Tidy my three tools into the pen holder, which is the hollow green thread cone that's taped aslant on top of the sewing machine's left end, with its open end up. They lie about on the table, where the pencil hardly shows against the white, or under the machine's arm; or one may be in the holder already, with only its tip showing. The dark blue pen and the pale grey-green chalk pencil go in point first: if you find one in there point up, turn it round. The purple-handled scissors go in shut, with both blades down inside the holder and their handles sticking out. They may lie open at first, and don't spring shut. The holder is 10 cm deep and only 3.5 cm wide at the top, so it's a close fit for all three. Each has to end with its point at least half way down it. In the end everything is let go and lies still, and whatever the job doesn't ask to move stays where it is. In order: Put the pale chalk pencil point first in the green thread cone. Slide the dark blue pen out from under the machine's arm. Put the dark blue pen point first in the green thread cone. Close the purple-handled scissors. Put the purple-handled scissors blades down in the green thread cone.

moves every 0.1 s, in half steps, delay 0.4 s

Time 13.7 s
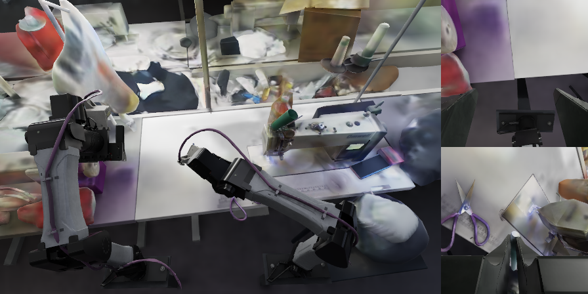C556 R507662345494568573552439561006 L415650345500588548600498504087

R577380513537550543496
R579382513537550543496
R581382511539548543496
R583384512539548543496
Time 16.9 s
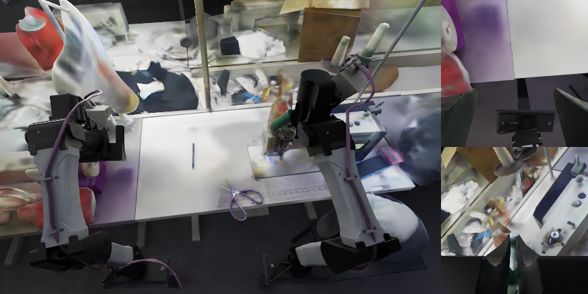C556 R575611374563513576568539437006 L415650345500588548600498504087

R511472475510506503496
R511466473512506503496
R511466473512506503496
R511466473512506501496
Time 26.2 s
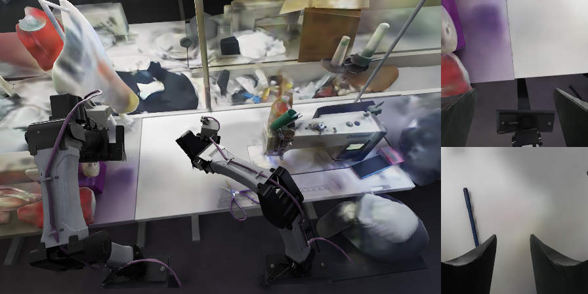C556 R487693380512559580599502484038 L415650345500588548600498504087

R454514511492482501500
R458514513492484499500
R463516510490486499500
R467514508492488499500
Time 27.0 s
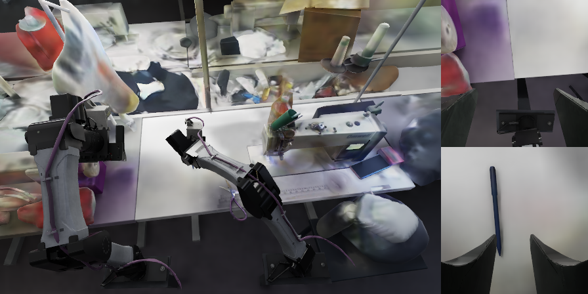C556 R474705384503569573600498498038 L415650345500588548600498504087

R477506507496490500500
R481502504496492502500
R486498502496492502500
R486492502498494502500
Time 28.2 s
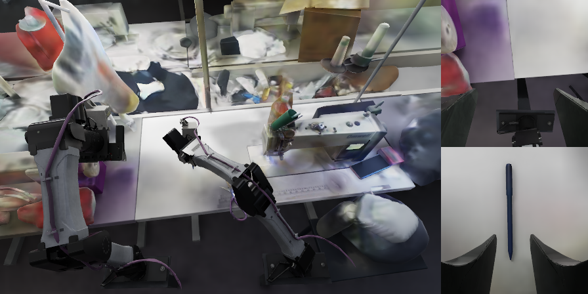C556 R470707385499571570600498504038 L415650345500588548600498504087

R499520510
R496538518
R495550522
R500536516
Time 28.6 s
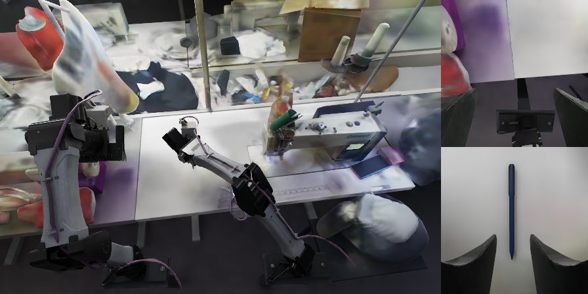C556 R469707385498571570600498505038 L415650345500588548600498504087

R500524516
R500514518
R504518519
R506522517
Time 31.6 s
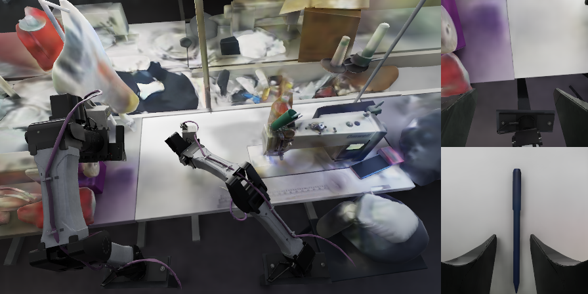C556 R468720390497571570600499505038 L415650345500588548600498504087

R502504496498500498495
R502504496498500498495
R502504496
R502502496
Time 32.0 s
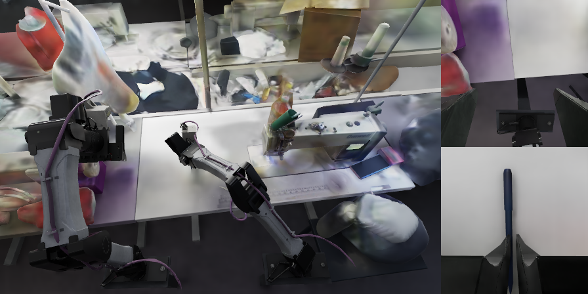C556 R467720390497571571600499505006 L415650345500588548600498504087

R502504496
R502502496
R504476484
R507452471500502500495
R520448446500510500495
R530444433504518504496
R525440426507522509495
R523438424511526511495
R525434426513528514495
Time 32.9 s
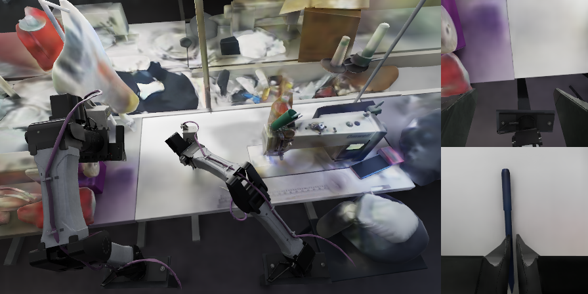C556 R471720387501573568600495504006 L415650345500588548600498504087

R526432431514530516495
R521434440516530518495
R516436451518528518495
R509438461520526518495
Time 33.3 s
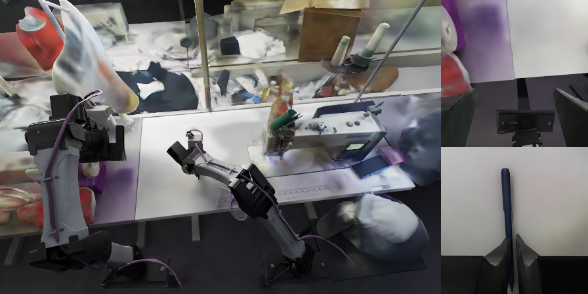C556 R479720373512575565599490494006 L415650345500588548600498504087

R503438474520522518495
R493448489520516518495
R488458499518510518495
R486464502516506516495
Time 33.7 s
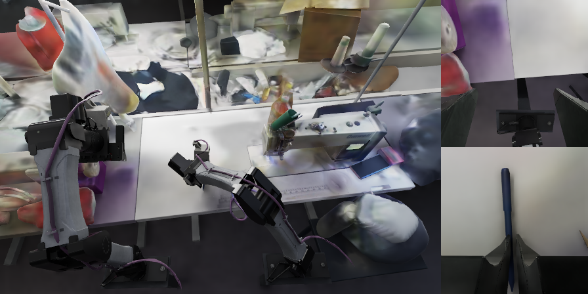C556 R486720362521575563598488482006 L415650345500588548600498504087

R485466504514504516495
R484472502513504514495
R486478502513504514495
R484484502511504513495
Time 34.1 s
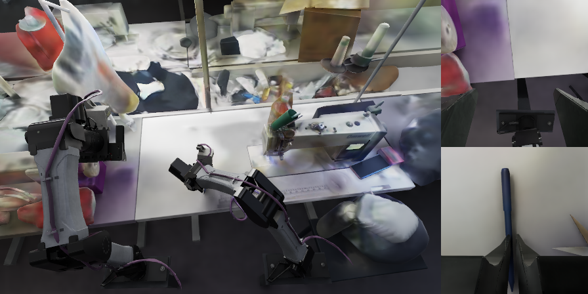C556 R487720360522573564597490477006 L415650345500588548600498504087

R486488500511502511495
R486490498509502511495
R488490497507502509495
R489490495505502509495
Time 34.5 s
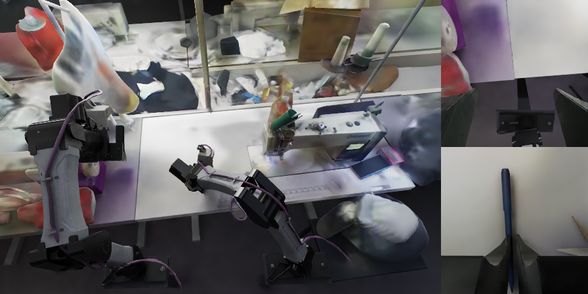C556 R487720360522572566597492476006 L415650345500588548600498504087

R489490495505502509495
R489490495505502509495
R489490495505502509495
R489490495503502508495
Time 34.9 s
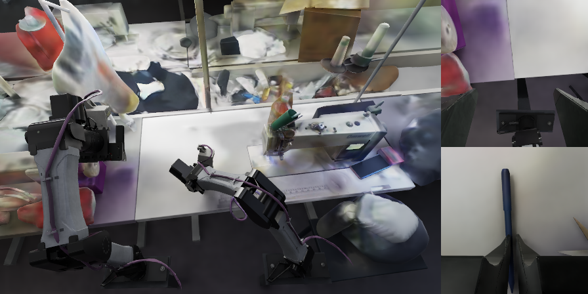C556 R487720361521571567597494476006 L415650345500588548600498504087

R489490495503500508495
R488490497501500506495
R490492497
R492492497
R494492499
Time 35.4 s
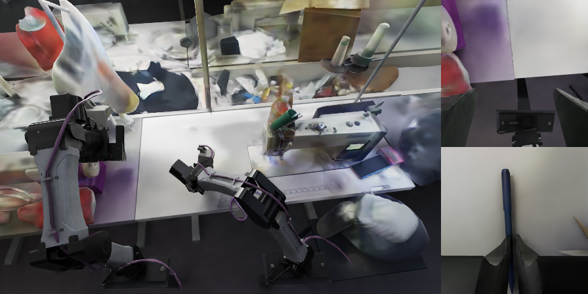C556 R486720361521570568597495475006 L415650345500588548600498504087

R494492499
R494492499
R494492499
R496492502
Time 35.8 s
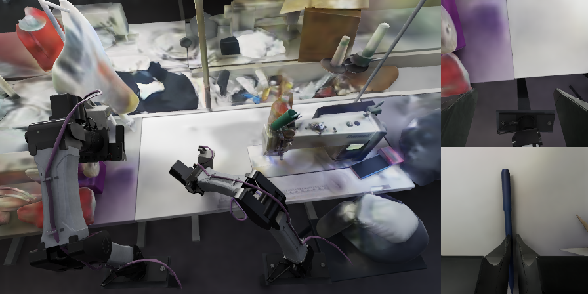C556 R486720360520571568597497475006 L415650345500588548600498504087

R496492502
R496492502
R498492502
R498492504
R498492504
R498492504
R498492504502500502520
R497492506502500502520
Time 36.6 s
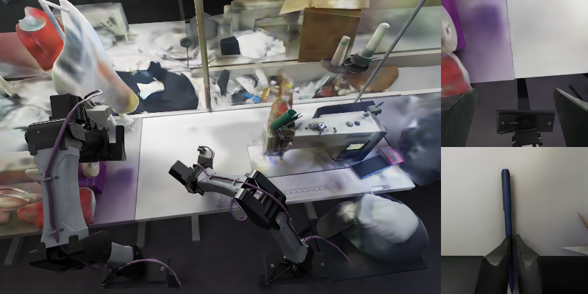C556 R485720360520571567597497475006 L415650345500588548600498504087

R499492506502500500515
R499492506
R501492506
R501494506
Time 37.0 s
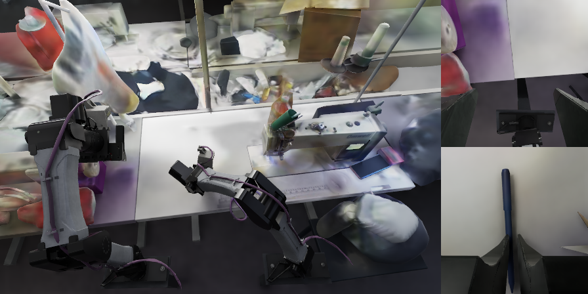C556 R485720359519572567597497475024 L415650345500588548600498504087

R501496506
R503496506
R504496504
R504498504
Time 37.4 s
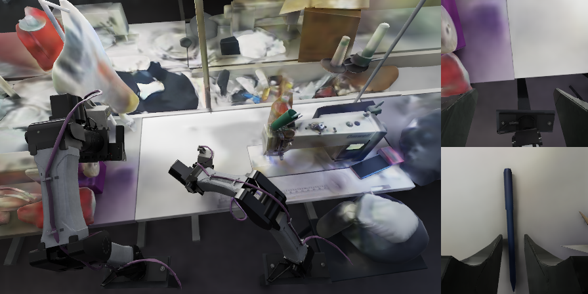C556 R485719360519572567597498475025 L415650345500588548600498504087

R504498504
R504498502
hold
hold
R500470496496500502514
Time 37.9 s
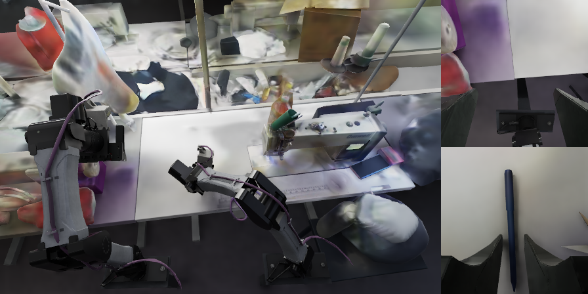C556 R485719360519571567597498475025 L415650345500588548600498504087

R497440492489500505514
R495436511477500511508
R490450531467500520500
R497482528470500517500
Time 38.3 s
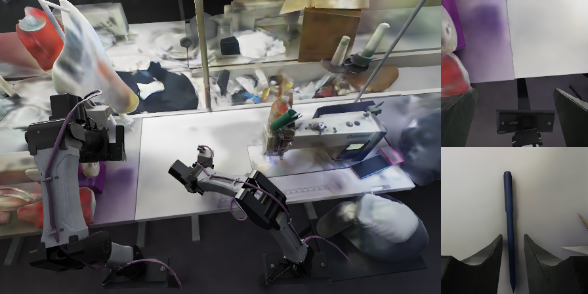C556 R486719360521571567597495475030 L415650345500588548600498504087

R503510523466500512500
R501528510461496508500
R493534509461494508500
R495542507467496506500
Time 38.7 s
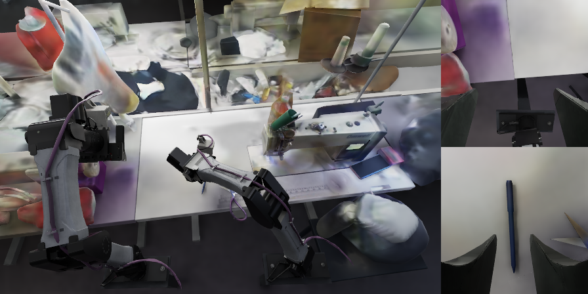C556 R486705364517578561596499473038 L415650345500588548600498504087

R497542506469496505500
R496540502471496503500
R496538504471498505500
R497538506473498505500
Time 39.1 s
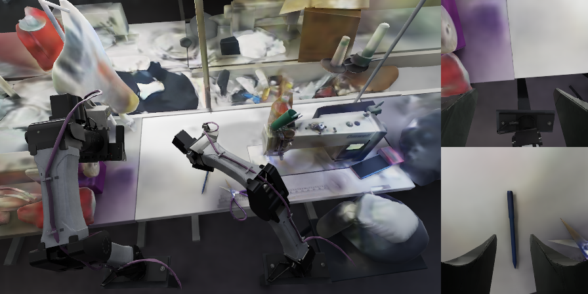C556 R487703368514585550597500474038 L415650345500588548600498504087

R499538508473498505500
R500540504475498503500
R496542500480498502500
R495544493484498502500
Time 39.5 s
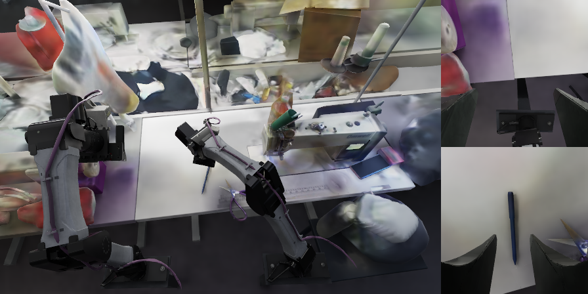C556 R487702370512590542597499475038 L415650345500588548600498504087

R495544491486498500500
R497544492486500500500
R499544492486500498500
R499538494488500499500
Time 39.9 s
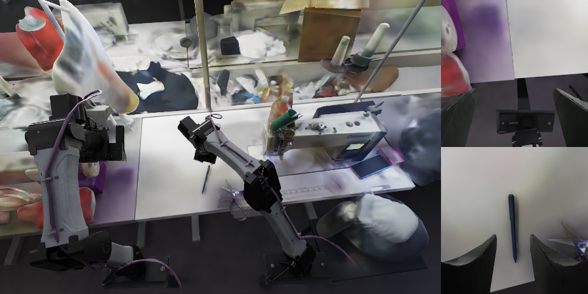C556 R487701371510592538597500475038 L415650345500588548600498504087

R500524496492500499500
R500504498
R500496500
R500496502
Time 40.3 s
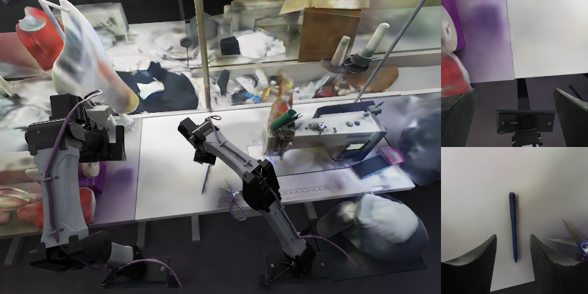C556 R487706371511594534597498475038 L415650345500588548600498504087

hold
hold
hold
hold
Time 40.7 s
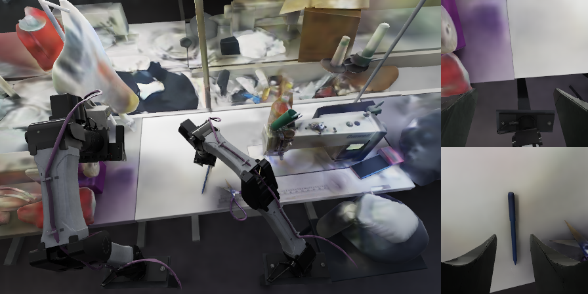C556 R487707370510594532597498475038 L415650345500588548600498504087

R502526504500498500500
R501546508500494500500
R504562504498492498500
R508558497494494495500
R507550495496494496500
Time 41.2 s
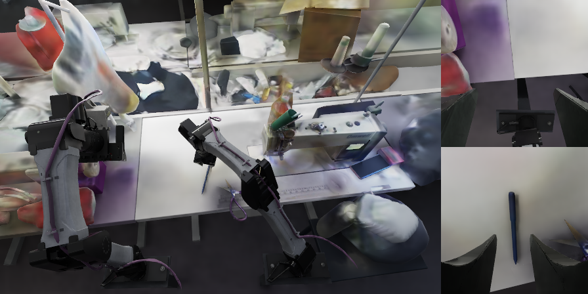C556 R486707371509594533597499476038 L415650345500588548600498504087

R507546495496496498500
R509544493494496495500
R509536493494498497500
R507536495
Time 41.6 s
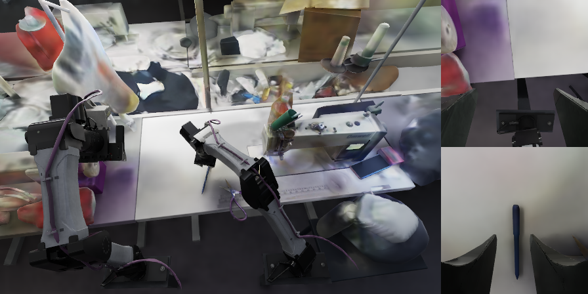C556 R486714373508593535598500478038 L415650345500588548600498504087

R507538493
R507538493
R507538493
R507532491
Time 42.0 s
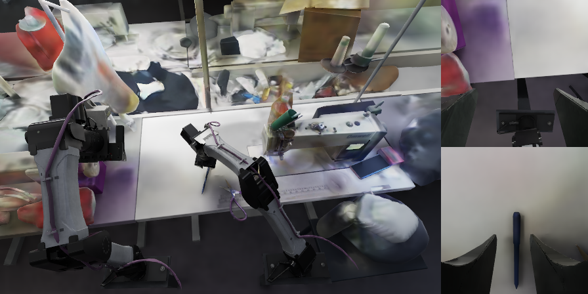C556 R486717374507594534598500480038 L415650345500588548600498504087

R507526491
R507522491
R507522491
R507522491
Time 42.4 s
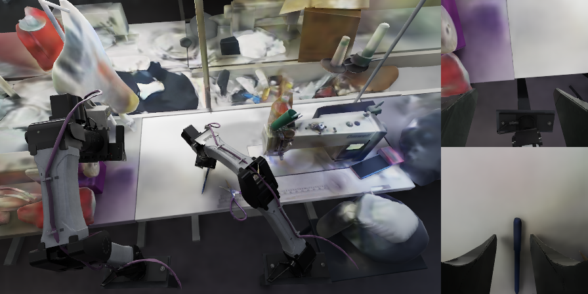C556 R486720374507594534598500480038 L415650345500588548600498504087

R507522491
R505514493
R503510494
R503510494
R503510494
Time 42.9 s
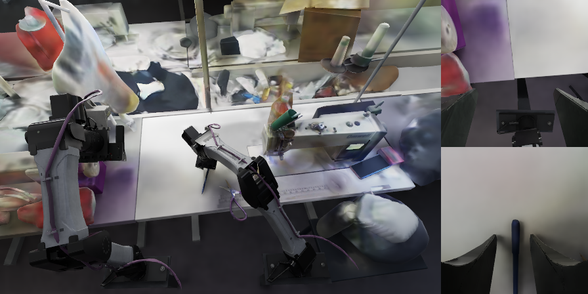C556 R487721373508594533598499480038 L415650345500588548600498504087

R503510494
R503510494
R503510494
R503510494
R503510494
R503510494
R503510494
R503506494498500498462
R503502494498500498462
R505502494498500496483
R503502494498502498495
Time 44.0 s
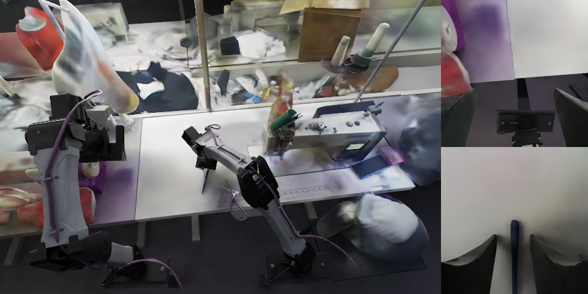C556 R487721373508594533598499480038 L415650345500588548600498504087

R503502494498502498495
R503502494498500498495
R503502494
R505502494
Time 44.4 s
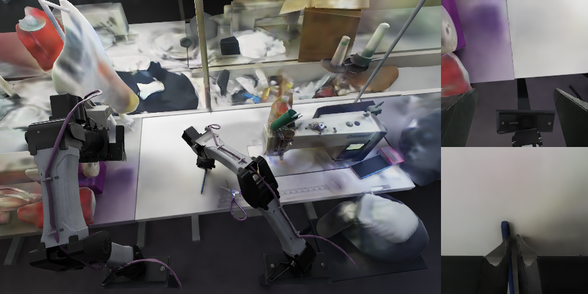C556 R486721374507594533598499480006 L415650345500588548600498504087

R503502494
R503502494
R502502496
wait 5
R503472494502502498495
R505440491
R525404497516508498495
R532366516536512504495
R548332524552518506495
R529350531549514510495
R539354531550516506495
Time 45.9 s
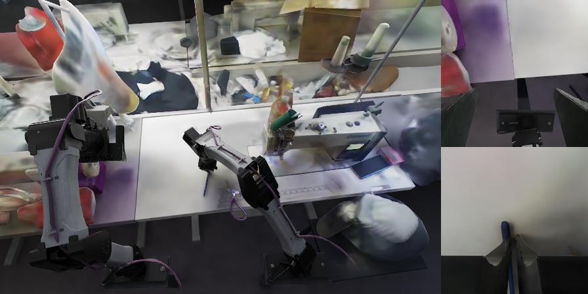C556 R491721369514595527598491480006 L415650345500588548600498504087

R552366522550518500495
R567356516553522498495
R571334516560524501495
R546362519550518504495
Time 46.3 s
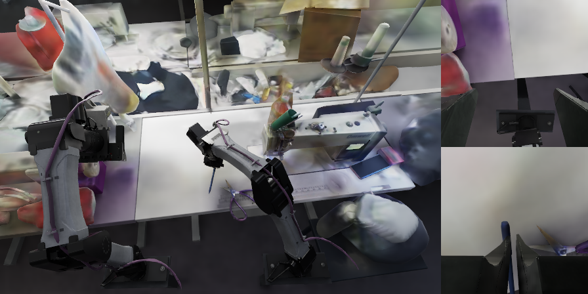C556 R498703369516589543596495474006 L415650345500588548600498504087

R551366516550518502495
R559368511550520500495
R572352504557522498495
R578332503564524499495
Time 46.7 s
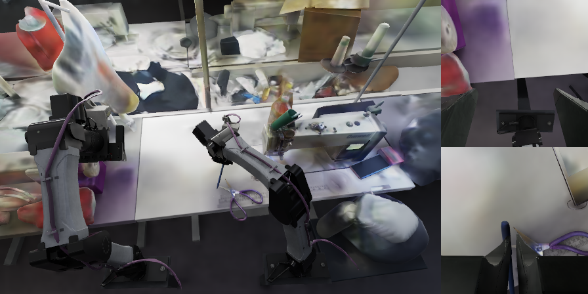C556 R509687368524579557594497465006 L415650345500588548600498504087

R556364504552520502495
R558370501550520500495
R564374499551520498495
R579356493557522496495
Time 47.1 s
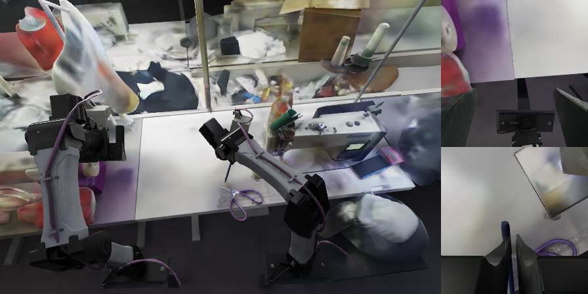C556 R519673367532565569591501458006 L415650345500588548600498504087

R592338490561524497495
R573372492547518495495
R576382489543520493495
R587386492541522491495
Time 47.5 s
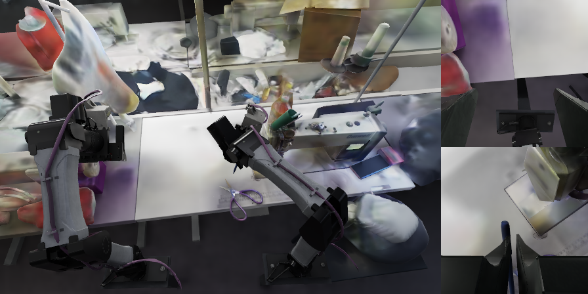C556 R527659367539549578587509451006 L415650345500588548600498504087

R604372490548526489495
R612364485546526487495
R611374479540526484495
R605394480530524481495
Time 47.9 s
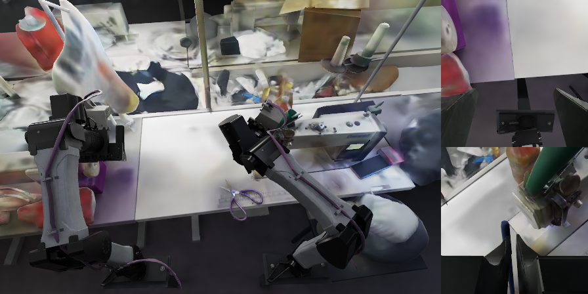C556 R536644367545530584583520448006 L415650345500588548600498504087

R601408483525522479495
R604410488525522479495
R606404490527522479495
R609402498529520479495
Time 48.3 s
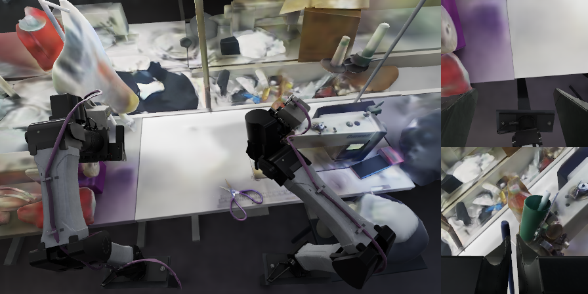C556 R550626368555506583576537447006 L415650345500588548600498504087

R606402506531518479495
R566432508520508482495
R521468508508500485495
R495486509503494488495
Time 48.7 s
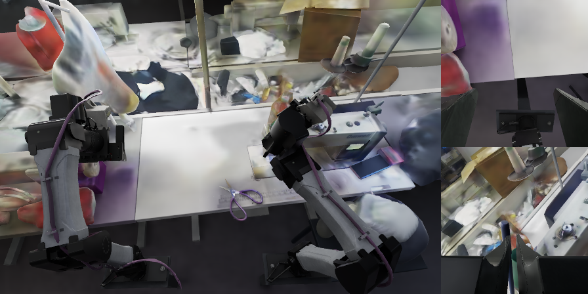C556 R567614369568488573569544443006 L415650345500588548600498504087

R495488506507494493495
R496484502509496495495
R498482500510496497495
R498478498508496497495
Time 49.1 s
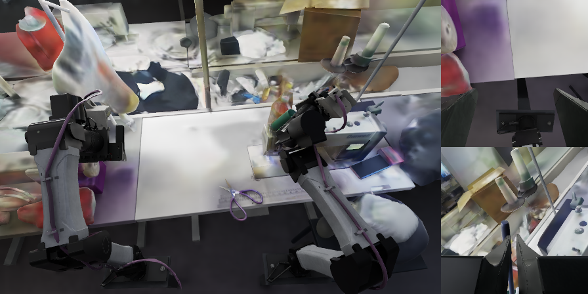C556 R575610371571480567568543441006 L415650345500588548600498504087

R498474496508496497495
R499468494510496497495
R499468494508496497495
R499470494508496499495
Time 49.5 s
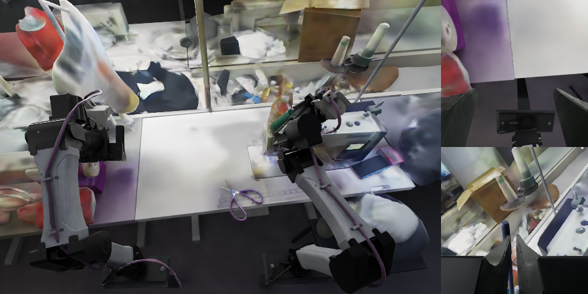C556 R574612372571479568569543441006 L415650345500588548600498504087

R499470494508496499495
R499470494508496499495
R501472494508496499495
R501474492508498501495
